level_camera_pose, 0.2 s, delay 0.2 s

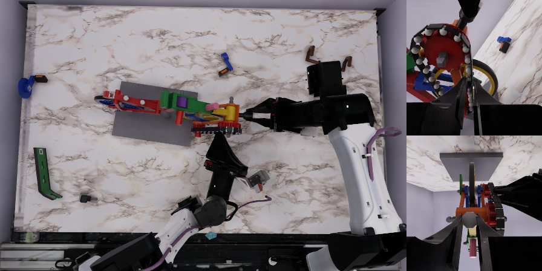R 132 683 106, -59 81 4, -9 -2 -100, 19. L 56 721 58, 27 -10 96, 53 84 -6, 7. Camera 853, 1 100 8, 100 -1 0
R533671276441581504491498400019 L514680264527490596553584494007

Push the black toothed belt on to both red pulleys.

R533671277441581504491498400000 L514680265526489596554584495000
